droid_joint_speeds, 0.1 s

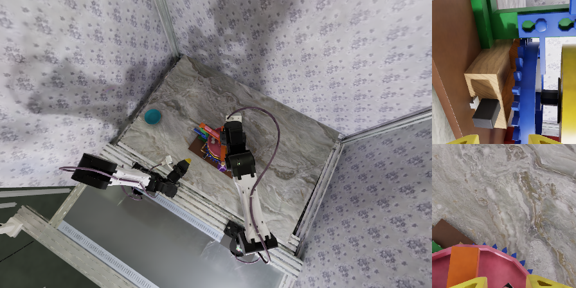R joints 41 107 111 -51 7 6, 391 9 264, 59 35 -73, 52 -85 1, 19. L joints -80 72 4 33 -65 -117, 189 132 77, 96 -16 -24, 22 -13 97, 24. Camera 168 -44 942, 20 11 -97, 50 -87 0

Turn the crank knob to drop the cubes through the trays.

[-0.03, -0.10, -0.13, 0.04, -0.03, 0.00, 0.82, 0.00, 0.00, 0.00, 0.00, 0.00, 0.00, 0.75]
